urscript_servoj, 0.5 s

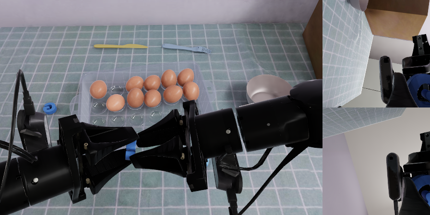R joints 36 89 -57 91 55 80, 219 78 226, -5 95 -30, -96 3 27, 31. L joints -14 53 -33 -83 45 6, 224 102 229, 48 -84 -25, 20 -17 96, 39. Camera 48 48 543, 61 1 -79, 0 -100 -2
servoj([0.6207, 1.5560, -0.9946, 1.5812, 0.9530, 1.3984]) # right
rq_move(175) # right
servoj([-0.2432, 0.9209, -0.5697, -1.4502, 0.7929, 0.1026]) # left
rq_move(156) # left

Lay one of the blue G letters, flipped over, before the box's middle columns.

servoj([0.6208, 1.5540, -0.9930, 1.5827, 0.9487, 1.3974]) # right
rq_move(189) # right
servoj([-0.0455, 0.8536, -0.5724, -1.3697, 0.9987, 0.0676]) # left
rq_move(126) # left
